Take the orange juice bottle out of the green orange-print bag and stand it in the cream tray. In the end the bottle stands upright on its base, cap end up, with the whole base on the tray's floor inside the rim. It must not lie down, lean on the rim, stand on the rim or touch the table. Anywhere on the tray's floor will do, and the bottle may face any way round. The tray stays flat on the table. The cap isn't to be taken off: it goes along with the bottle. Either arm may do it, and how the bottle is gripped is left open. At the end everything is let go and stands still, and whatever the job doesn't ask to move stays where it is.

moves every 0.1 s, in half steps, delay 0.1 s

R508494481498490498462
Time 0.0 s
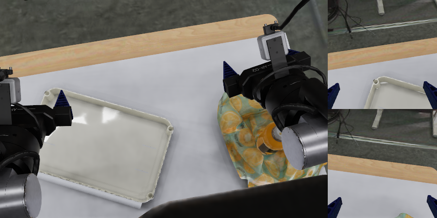C573 R541693338472557578594499535104e576660222 L434696319496557582600501503103e446661198

R517488465494482497462
R530486449493476495476e602468489
R532484441493472493495e613456487
R535488436493470493500
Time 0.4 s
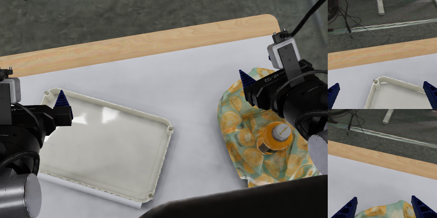C573 R544691330463560571588498548067e589656220 L434696319496557582600501503103e446661198

R533490435493470493500
R537492438493472493500
R535494437493472493500
R537498436493472493500
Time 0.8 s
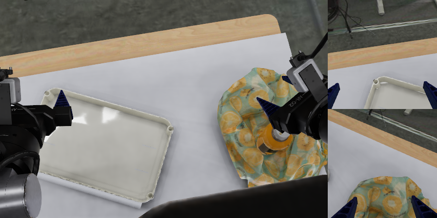C573 R551689316451566557575498566067e607645216 L434696319496557582600501503103e446661198

R534500439493474495500
R523500464495486495500
R520502469497488495500
R516502462496484497500
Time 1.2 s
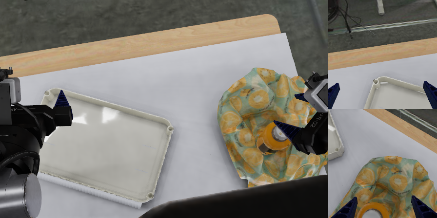C573 R556689306445569547563498577067e616635213 L434696319496557582600501503103e446661198

R521506467494488497500
R513504484496494497500
R511504486498494498500
R510502482498492500500
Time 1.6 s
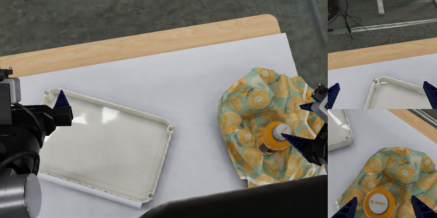C573 R559689301443571541557499582067e619630212 L434696319496557582600501503103e446661198

R510504482496494499500
R509504485496494497500
R507504485498494498500
R509504485498494498500
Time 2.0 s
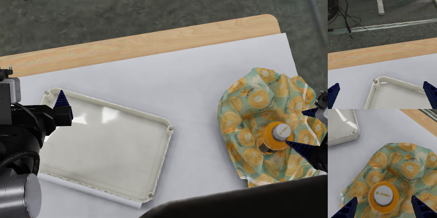C573 R560690298442572537553500585067e621628211 L434696319496557582600501503103e446661198

R509504485
R508502489498496500500
R503502493
hold
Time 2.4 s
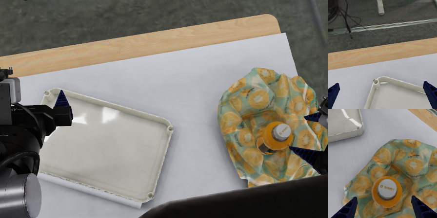C573 R561690295441573534550500587067e621627210 L434696319496557582600501503103e446661198

hold
hold
R493524505
R486542509
R483540513
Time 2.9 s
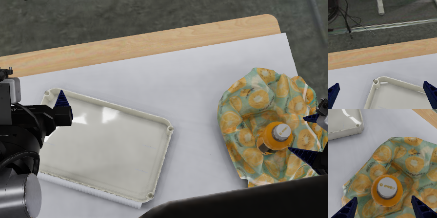C573 R561693296441573534550500587067e621628211 L434696319496557582600501503103e446661198

R488532512
R490526510
R493514507
R495510507
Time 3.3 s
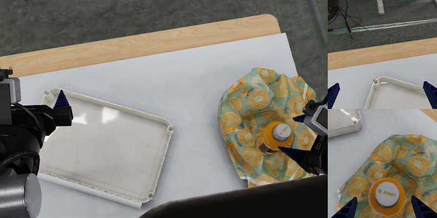C573 R559700297441573534550501587067e618632213 L434696319496557582600501503103e446661198

R495512507
R495514505e504498509
R495512505e506496511
R495512505
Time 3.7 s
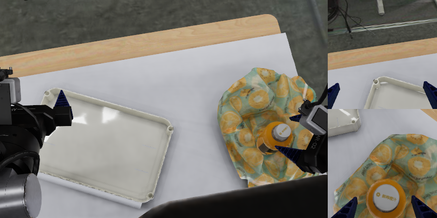C573 R558702298441573534550500587067e618633214 L434696319496557582600501503103e446661198

R495512505
R495510505
R497504504
R497500504
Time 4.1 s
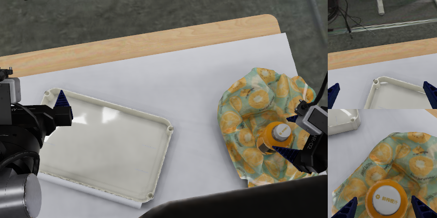C573 R557705299441573533550501587067e618634216 L434696319496557582600501503103e446661198

R499498504
R499498504
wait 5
R500500500500500498460
R500500500500500498460
R496500499500500500460
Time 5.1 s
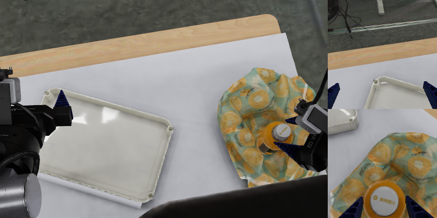C573 R557704299441574534550500587043e618634216 L434696319496557582600501503103e446661198

R498500500500500500467
R500500500500500500471
R500500500500500500471
R500500500500500500471
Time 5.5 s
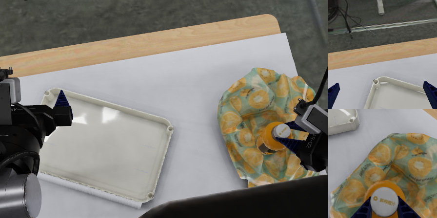C573 R557704299441573534550500587030e618633216 L434696319496557582600501503103e446661198

R500476498500496500490
R498452498500492500490
R499418504502486500490
R500398502502482500490
R497390506502482498490
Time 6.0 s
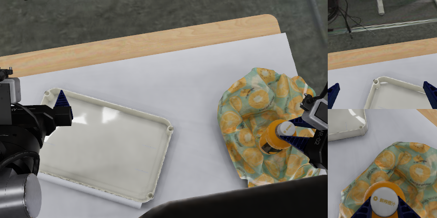C573 R557693298439574529543501590030e622628219 L434696319496557582600501503103e446661198

R491392504502482498490
R456410506504480501490
R428430504504482501490
R416458500502484500490
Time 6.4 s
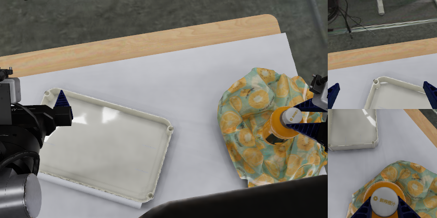C573 R551674299436574521532500595030e626621228 L434696319496557582600501503103e446661198

R422482501502486500490
R429494500502486500490
R429498500502488500490
R425500498500488500490
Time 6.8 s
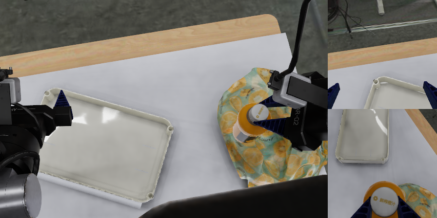C573 R536670299434574515523500597030e624622241 L434696319496557582600501503103e446661198

R425502498500488500490
R427506500502490500490
R427510498502490500490
R430510494500490500490
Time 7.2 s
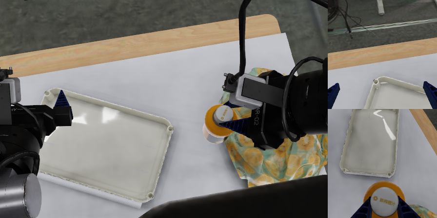C573 R521672298433574510515500599030e616628252 L434696319496557582600501503103e446661198

R429512496500492502490
R429514496
R432516495502496500490
R430518492
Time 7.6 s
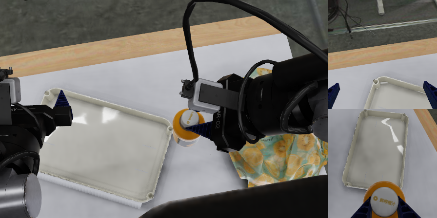C573 R506675297433574507511500599030e606635260 L434696319496557582600501503103e446661198

R430520492500496500490
R432520493
R436524496500496500490
R434528493
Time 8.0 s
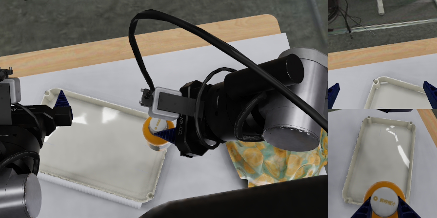C573 R493680295433574506509500600030e595641265 L434696319496557582600501503103e446661198

R436530494500496502490
R444538495
R453550499
R462548497500498500490
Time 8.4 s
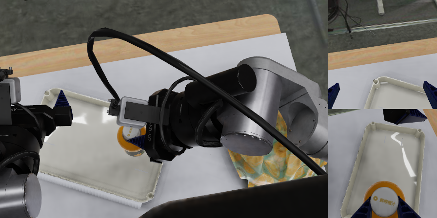C573 R480688294432574504506500600030e585645266 L434696319496557582600501503103e446661198

R474544497
R487540502
R494534501
R494526501
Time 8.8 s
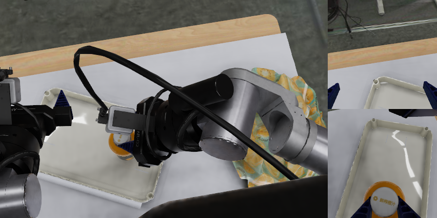C573 R476697294433574504505500600030e580648264 L434696319496557582600501503103e446661198

R494520501
R498516502
R498514500
R498512502
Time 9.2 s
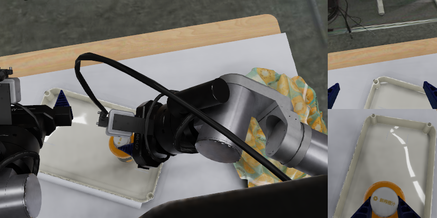C573 R476701294433574503505500600030e579649263 L434696319496557582600501503103e446661198

R498510502
R498510502
R498510500
R500508500
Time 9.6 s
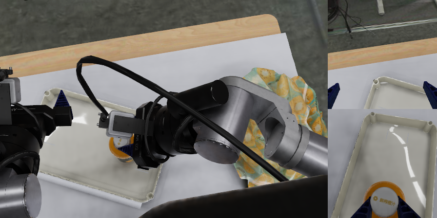C573 R475703294432573504505500600030e579650262 L434696319496557582600501503103e446661198

R502506500
R504506499
R504506499
R504506499
R504506499
R504506499
R504506499
R504506499500500498536
R504506499500500498536
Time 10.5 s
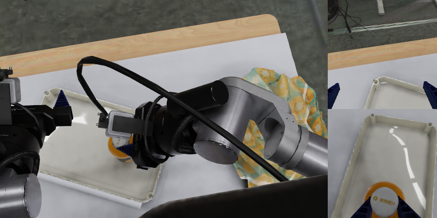C573 R475703294432573504505500600033e579650262 L434696319496557582600501503103e446661198

R502506498500500498530
R502504500500500500510
hold
hold
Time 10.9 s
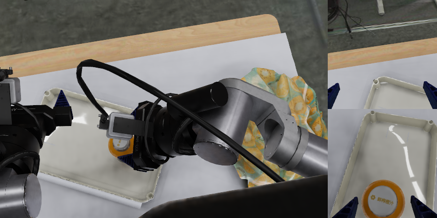C573 R475704294432574504505499600065e579650262 L434696319496557582600501503103e446661198

hold
R510476500
R522456500
R533430498
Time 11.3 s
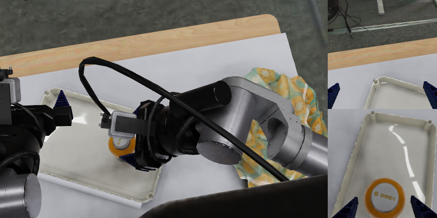C573 R477701294432574504505500600065e581649262 L434696319496557582600501503103e446661198

R544414496
R539416499
R531428500
R514460501
